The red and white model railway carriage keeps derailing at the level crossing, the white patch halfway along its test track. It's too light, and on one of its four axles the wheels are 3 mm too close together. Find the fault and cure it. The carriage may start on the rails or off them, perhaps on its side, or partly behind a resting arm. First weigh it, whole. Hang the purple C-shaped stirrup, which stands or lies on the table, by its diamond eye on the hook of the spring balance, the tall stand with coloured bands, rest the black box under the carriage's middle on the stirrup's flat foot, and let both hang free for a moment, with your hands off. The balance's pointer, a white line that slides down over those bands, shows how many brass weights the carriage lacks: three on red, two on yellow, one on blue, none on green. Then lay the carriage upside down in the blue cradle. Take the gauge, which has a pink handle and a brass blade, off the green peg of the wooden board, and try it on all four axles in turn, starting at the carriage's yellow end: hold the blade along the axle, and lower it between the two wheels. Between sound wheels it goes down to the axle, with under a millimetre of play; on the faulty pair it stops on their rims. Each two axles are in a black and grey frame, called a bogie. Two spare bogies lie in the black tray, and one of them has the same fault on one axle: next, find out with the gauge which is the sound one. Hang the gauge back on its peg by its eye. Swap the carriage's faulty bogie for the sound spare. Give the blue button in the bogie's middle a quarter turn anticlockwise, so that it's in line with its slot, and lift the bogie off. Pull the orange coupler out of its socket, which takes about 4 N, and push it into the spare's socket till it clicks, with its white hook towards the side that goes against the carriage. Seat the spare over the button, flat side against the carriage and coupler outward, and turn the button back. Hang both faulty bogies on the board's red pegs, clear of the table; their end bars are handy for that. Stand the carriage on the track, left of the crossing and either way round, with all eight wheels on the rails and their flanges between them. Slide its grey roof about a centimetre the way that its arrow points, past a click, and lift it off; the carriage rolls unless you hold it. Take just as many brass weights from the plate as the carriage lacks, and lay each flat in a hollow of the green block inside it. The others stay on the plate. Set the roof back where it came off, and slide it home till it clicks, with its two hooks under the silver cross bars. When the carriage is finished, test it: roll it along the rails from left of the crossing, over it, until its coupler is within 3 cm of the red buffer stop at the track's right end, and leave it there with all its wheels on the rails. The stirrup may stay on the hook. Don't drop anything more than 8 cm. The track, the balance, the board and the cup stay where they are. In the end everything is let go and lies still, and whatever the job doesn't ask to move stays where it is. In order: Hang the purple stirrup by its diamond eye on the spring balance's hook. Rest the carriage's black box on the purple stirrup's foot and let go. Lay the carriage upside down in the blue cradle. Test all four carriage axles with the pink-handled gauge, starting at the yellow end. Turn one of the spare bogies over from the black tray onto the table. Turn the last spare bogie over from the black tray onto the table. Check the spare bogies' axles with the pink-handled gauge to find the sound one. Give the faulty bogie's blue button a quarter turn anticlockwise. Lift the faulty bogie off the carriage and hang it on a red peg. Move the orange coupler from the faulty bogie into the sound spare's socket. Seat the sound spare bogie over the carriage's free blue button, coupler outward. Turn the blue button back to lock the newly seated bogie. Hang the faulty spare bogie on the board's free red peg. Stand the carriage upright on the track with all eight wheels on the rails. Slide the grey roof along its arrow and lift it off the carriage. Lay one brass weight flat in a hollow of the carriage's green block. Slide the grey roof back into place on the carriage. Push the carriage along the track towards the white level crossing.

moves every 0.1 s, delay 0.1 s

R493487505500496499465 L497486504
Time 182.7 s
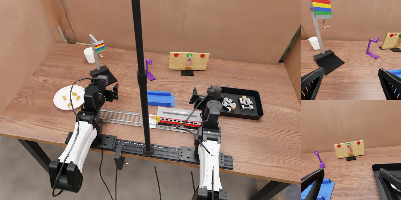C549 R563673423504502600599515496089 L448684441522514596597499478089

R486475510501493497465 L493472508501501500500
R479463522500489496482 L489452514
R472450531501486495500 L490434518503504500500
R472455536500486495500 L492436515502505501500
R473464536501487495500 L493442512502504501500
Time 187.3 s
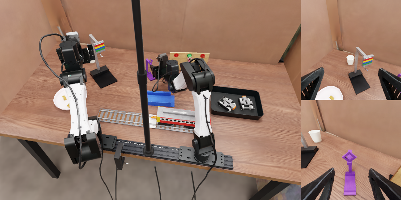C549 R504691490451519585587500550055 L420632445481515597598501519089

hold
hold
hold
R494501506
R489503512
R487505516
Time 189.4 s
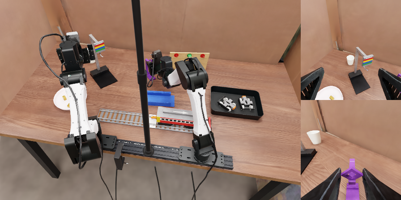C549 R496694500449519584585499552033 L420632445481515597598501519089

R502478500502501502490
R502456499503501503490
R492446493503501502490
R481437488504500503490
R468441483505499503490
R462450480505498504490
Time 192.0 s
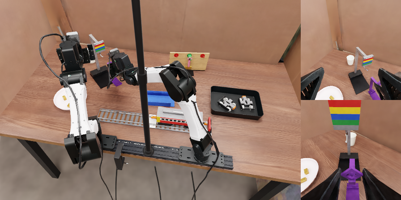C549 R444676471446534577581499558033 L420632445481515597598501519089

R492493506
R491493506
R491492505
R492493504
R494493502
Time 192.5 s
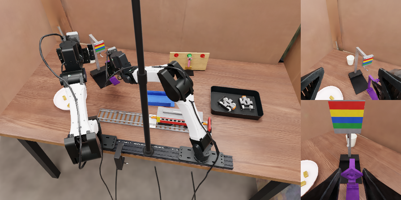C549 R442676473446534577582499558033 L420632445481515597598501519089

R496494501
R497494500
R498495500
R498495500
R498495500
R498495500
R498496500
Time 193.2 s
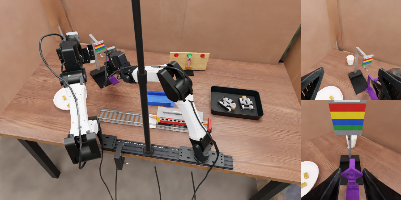C549 R441675473446533577582500557033 L420632445481515597598501519089

R499497500
R499498500
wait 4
R494500503
R489500507499500501490
R491502505
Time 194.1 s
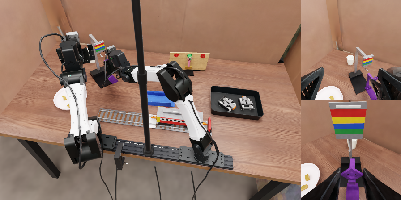C549 R439673475445532578582501557033 L420632445481515597598501519089

R494504506
R495503507499502499490
R495502509
R497502508
R498502508499502498490
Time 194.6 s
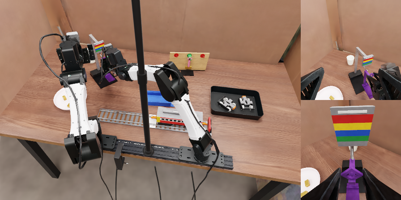C549 R436673477446531578582502557033 L420632445481515597598501519089

R498502508499503498490
R498501509500503499490
R499502507
R501504504
R502504502
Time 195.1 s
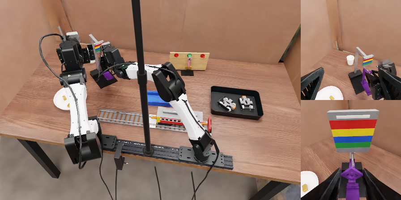C549 R434673480447531579583501555033 L420632445481515597598501519089

R503504501
R503504501
R503504501
R502503501
R502502501
R501501501
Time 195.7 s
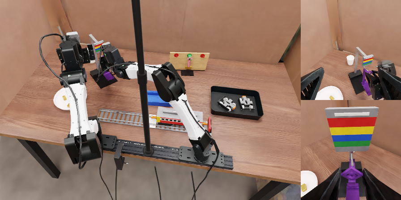C549 R434673480448532579584501555033 L420632445481515597598501519089

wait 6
R502501507499497501490
R504502513498494501490
R500502514498493501490
R497502515498495501490
R493500512500496501490
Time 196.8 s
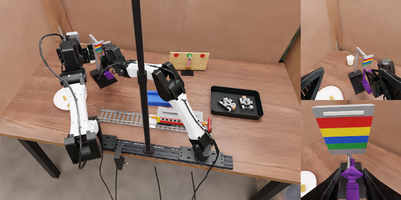C549 R435674485447533578583503556033 L420632445481515597598501519089

R490499509502496502490
R490501508503496502490
R491504509503497502490
R492507508503497502490
R494509507503497501490
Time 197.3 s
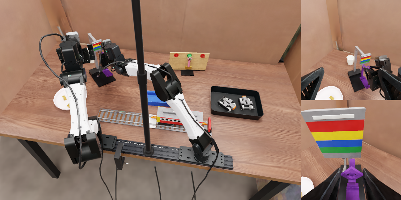C549 R432674488444529578582504557033 L420632445481515597598501519089

R495510503502498499490
R494510499502499498490
R495509498502500498490
R495509497502501498490
R495509496502502497490
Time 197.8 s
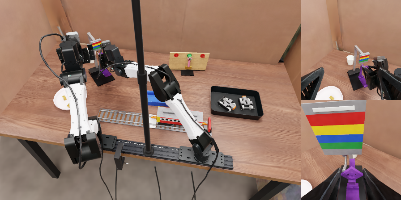C549 R430675489444527579582504557033 L420632445481515597598501519089

R496510497501501497490
R497508497501500497490
R499503498
R499500498
R499500498
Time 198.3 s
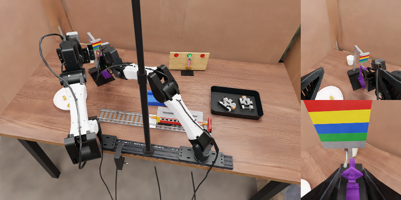C549 R430678488446528579583503555033 L420632445481515597598501519089

R499500498
R498500498
R498501498
R499501498
R499501498
R500502499
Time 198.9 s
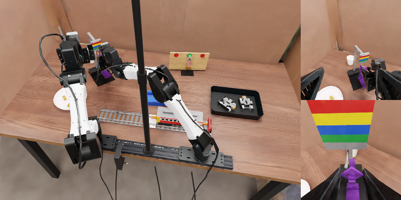C549 R429677488446527580583501556033 L420632445481515597598501519089

R500502499
R500502499
R501502499
R501502499
R501502500
R501502500
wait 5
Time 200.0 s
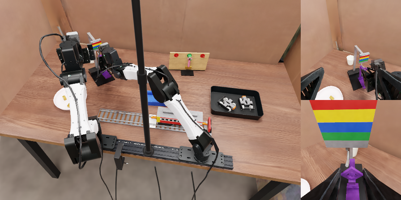C549 R429678488446528579583501556033 L420632445481515597598501519089

hold
R504491493500500501490 L496513506497504501481
R508483486501500503490 L492526513495507501481
R509476486501500504490 L495531514493509501490
R508464484503500505490 L499543520490515502500
R509459484504500506490 L499544523491519503500
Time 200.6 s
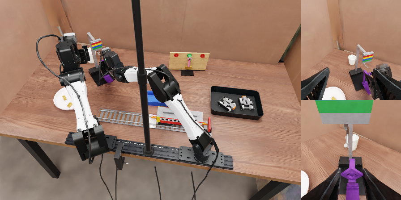C549 R432683484446531578583500556033 L415636448483517597599502517071

R509465485503500505490 L500541521492519503500
R510473482501500504490 L502545522490522503500
R512477480500499503490 L503543522491523504500
R511476479500499503490 L502541520492522504500
R512472477500499504490 L500539523493523505500
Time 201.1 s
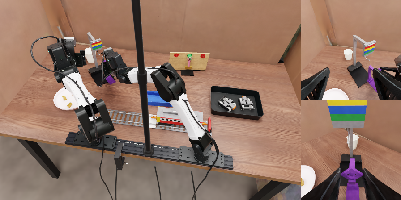C549 R437681477446533577582500557033 L410651458502529596600506496071

R513470474499498504490 L497535526495524507500
R510471478500498504490 L498523520497520507500
R507473483500499505490 L499516518499520507500
R506478485499498504490 L498515518499520507500
R506482484499498503490 L496526520496520505500
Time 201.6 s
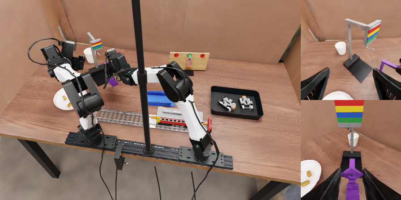C549 R441677470445534576581501558033 L407664468522538590596508473071

R503486490499498503490 L495531521496520505500
R499488495500499502490 L494529521498520506500
R496492498 L493526521499519506500
R496492498 L495527522499520506500
R497491498 L497527523499521506500
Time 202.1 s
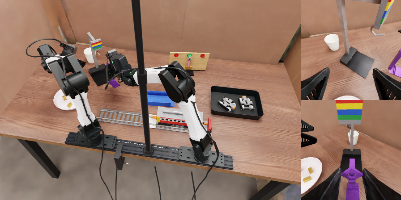C549 R442677468445535576581501558033 L403679477539549577588505452071

R497491499 L500525522500521506500
R497491499 L498526522500520506500
R497491499 L497527523500520506500
R497491499 L496530524499520507500
R497491499 L499522516501515505500
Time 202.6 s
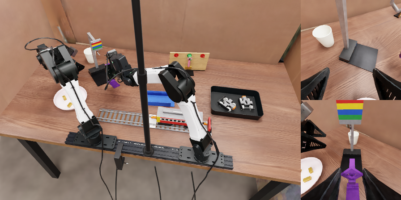C549 R442677468445535576581501558033 L399692486553558562575502434071

R497491499 L498523517501515505500
R498491499 L496526519499517504500
R498491500 L494533523498518505500
R498491500 L498527515500514504500
R499491500 L502523513501512504500
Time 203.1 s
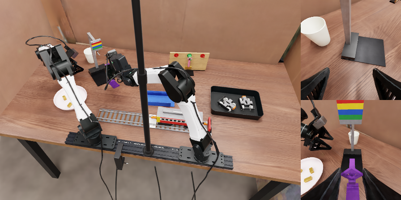C549 R442677468445535576581502558033 L395703493560564549562501422071

R499491501 L504517513501511502500
R499492501 L505519515500510501500
R499493500 L507522511499508500500
R500496500 L507519509499507500500
R501497500 L506512505499505499500
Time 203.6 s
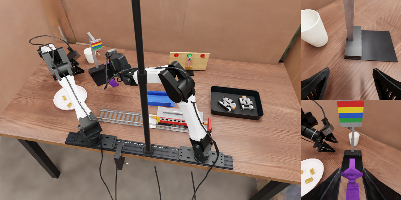C549 R442676468444534576581502559033 L395709498562566542554503416071

R500498500 L508509504500504499500
L510509503500503498500
L512510504500502498500
L513512504499502497500
L513514503498502497500
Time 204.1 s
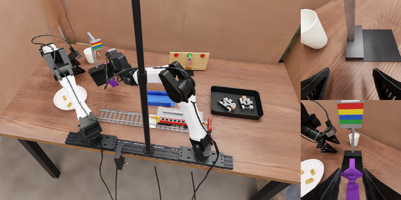C549 R442675468444534576581502559033 L396709500562567542552506415071

L512514500497501496500
L510513500497500496500
L509512498497500496500
L509512496497500496500
L509512495496501496500
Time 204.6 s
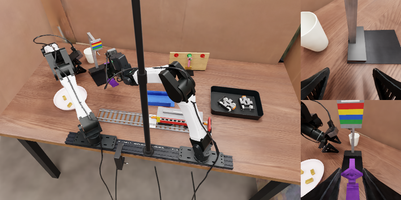C549 R442675468444534576581502559033 L397710502561567542552507415071

L509510495496501495500
L507508497497501496500
L505506498499500497500
L504502499
L503499499
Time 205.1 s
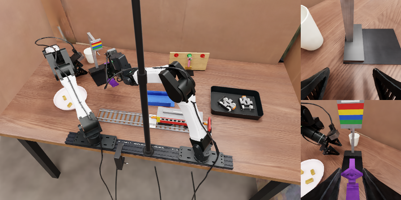C549 R442675468444534576581502559033 L399714500564566539551502414071

L501496502
L500496502
L500497501
L499497501
L500498500
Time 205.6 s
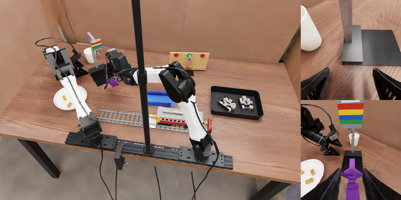C549 R442675468444534576581502559033 L399714500564565540552502414071

L499497500
L500497500
L499497500
L499497500
L499497501
L499497501
L499497501
L499497501
L499497501
L500497501
L499497501
L507504502499500500500
L514510504498500500500
L515511502
L516512501497500499500
L512510502
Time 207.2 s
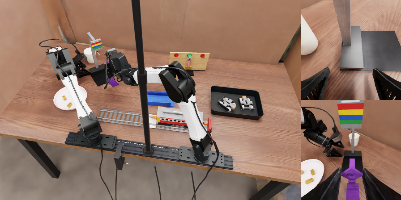C549 R442675468444534576581502559033 L403716502565565539551502414071

L510508502
L509506501
L508504502
L506504503
L505504503499500501500
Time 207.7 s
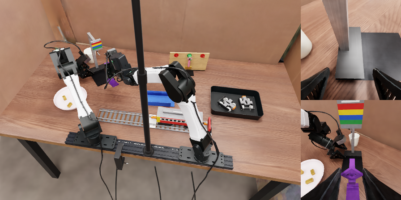C549 R442675468444534576581502559033 L407719504565565540551501414071

L504504501
L503506502
L503507504500500502500
L502507503
L502507500
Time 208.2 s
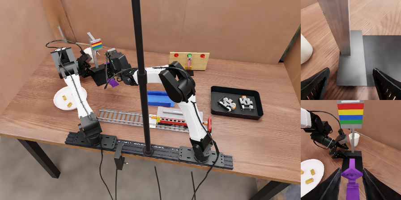C549 R442675468444534576581502559033 L409719506565565540550503414071

L501507498
L500507498
L500507498
L500507498
L500506498
L500505498
L500504498
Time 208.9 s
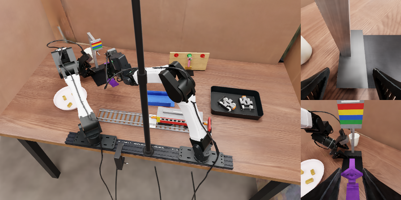C549 R442675468444534576581502559033 L409720506564566540551503414071

L500504499
L500502500
hold
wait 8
L500501500500500499460
L500501500500500499460
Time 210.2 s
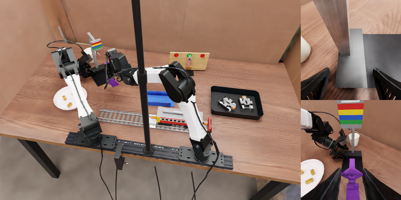C549 R442675468444534576581502559033 L409720506564566539551502414050

L500501500500500499460
L500501500500500500460
L500501500500500500460
L500501500500500499460
L501491499502499500490
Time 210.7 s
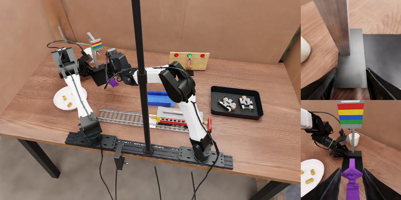C549 R442675468444534576581502559033 L409720506564566539551502414046

L502481499504499502490
L504483496504498501490
L506484493504498501490
L507485492503499501490
L508486491503500501490
L509486491503500501490
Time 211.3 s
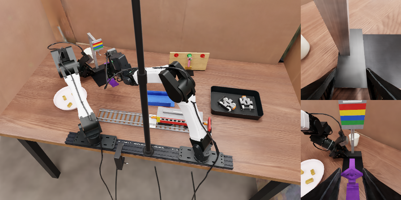C549 R442675468444534576581502559033 L410720504562566542555502416046

L509487490503500501490
L508490492
L507493494501502501490
L507496495
L507498495500502501490
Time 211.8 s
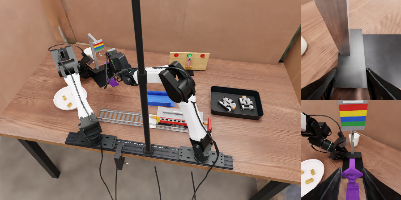C549 R442675468444534576581502559033 L411720502561566544557502418046

L507501494
L507502494499502500490
L507502494
L507502494
L507502494
L507502494
L507502494
L507502494
L506502495
L506502495
L506502495
L507500494
L509499493500503501490
L511498492500504501490
L511497492500504501490
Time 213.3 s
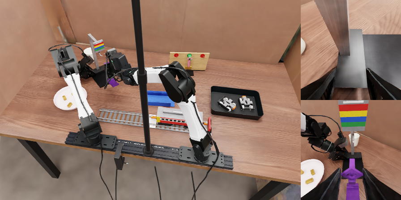C549 R442675468444534576581502559033 L411720501562565544556502417046

L509497494501504501490
L508497495501503501490
L507498496500503501490
L507501496
L506500496500503501539
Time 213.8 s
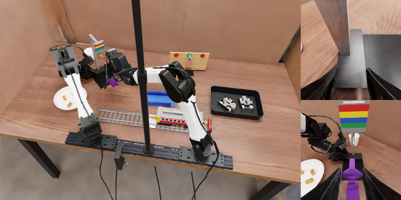C549 R442675468444534576581502559033 L412720501562565543555502417046

L506500496500503501539
L505500497500502501531
L500498499
L497497499
L496497499
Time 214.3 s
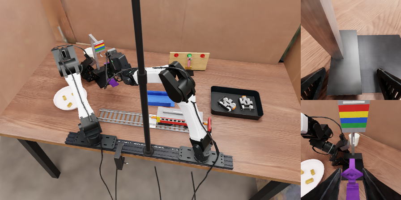C549 R442675468444534576581502559033 L415721500564565541553501415084

L496496501
R499505512499501500490 L497496501
R497509525 L498496501
R495510529 L488486502502499502500
R496519527498502498490 L480476502504498502500
R500522519497502497490 L479475506506498503500
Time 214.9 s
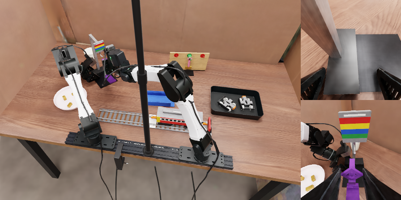C549 R439673474444532576581503559033 L415722498564566538553498415084

R498518516498501498490 L475469506508498504500
R498514516 L479468502507499503500
R499513514 L483473503506500503500
R501513507 L484475502506501502500
R503512503 L486477501505501502500
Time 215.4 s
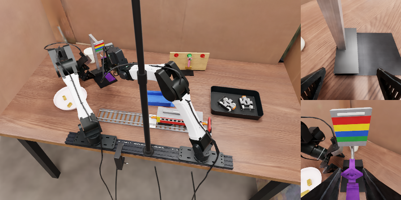C549 R437673477444532576581504558033 L409715496563566540554500416084

R503510501 L486478500505501502500
R503507501499500498490 L486478502506500502500
R505506502 L487479504506500502500
R504505501 L489479504505500502500
R505506502 L489480503505500501500
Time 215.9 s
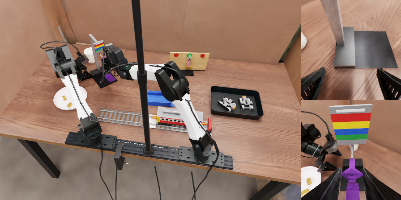C549 R437673477444533576581503558033 L407713493564567539553498415084

R505506502 L489480502505500501500
R505505502 L489481502505500502500
R505505502 L490482505505500502500
R504505502 L492483507506500502500
R503505501 L492484508506500502500
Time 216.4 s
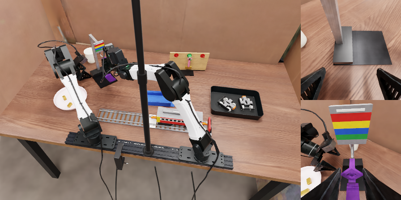C549 R437674477444533576581503559033 L406711491564567538553498415084

R502505500 L493486507505499502500
R502504500 L493486507505499501500
R502504499 L493486507505499501500
R502504499 L493488506504499501500
R502503500 L496491504503500500500
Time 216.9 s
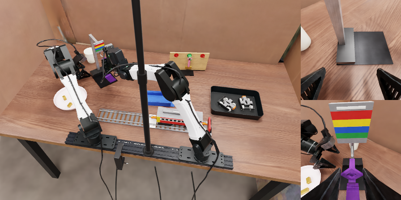C549 R437675476444534576581503559033 L404709492563567540553501415084

L499495502
hold
hold
hold
hold
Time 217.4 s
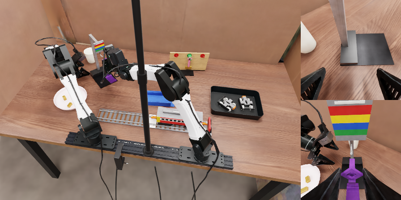C549 R438675477444534576581503559033 L404707493563566541553502415084

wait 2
L500502500
L500502500
L500502500
L500503500
L500503500
L500503500
L500502500
L500502500
L500503500
L501503499
L501503499
R497498504501499501490 L501503499
R494497508 L501503499
R494497508 L501503499
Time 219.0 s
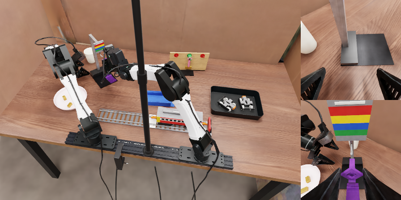C549 R438675477444534575581503559033 L404707493563566541553503415084

R491496510 L501503499
R490500510 L501503499
R489504512 L501503499
R490508511 L501503499
R490507512 L501503499
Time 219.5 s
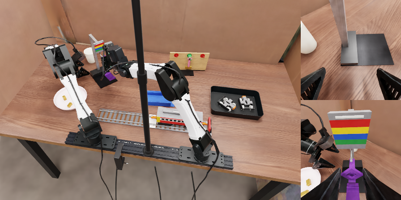C549 R436672479443533575580503559033 L404707493563566541553503415084

R490505512 L501503499
R489505512 L501502499
R491505510 L501502499
R493505508 L501502499
R494504507 L501502499
